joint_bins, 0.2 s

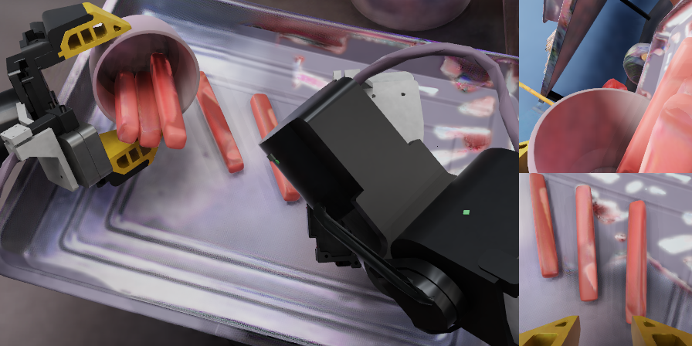R joints 46 76 52 -37 22 36, 263 -44 323, 58 7 -81, 9 -100 -2, 30. L joints 12 100 32 66 77 60, 354 144 362, 43 -90 -1, -48 -22 -85, 84. Camera -2 0 845, 48 7 -87, 3 -100 -6

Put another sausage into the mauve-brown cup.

130 124 115 139 134 128 81 128 128 128 128 128 128 199
